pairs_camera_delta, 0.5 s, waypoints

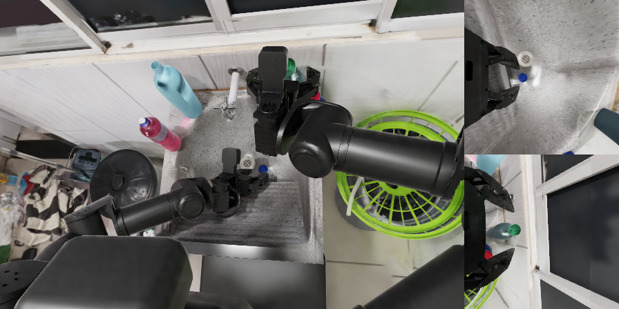R 128 -210 742, 24 -67 70, 96 9 -25, 95. L 89 63 1101, 50 -22 84, 87 15 -47, 50. Camera 948, -22 -26 -94

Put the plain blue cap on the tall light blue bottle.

R: position x=+0 y=+0 z=+0 grip=-1 | L: position x=+24 y=-10 z=+43 rotation rx=-0.2 ry=+0.0 rz=+0.0 grip=-1
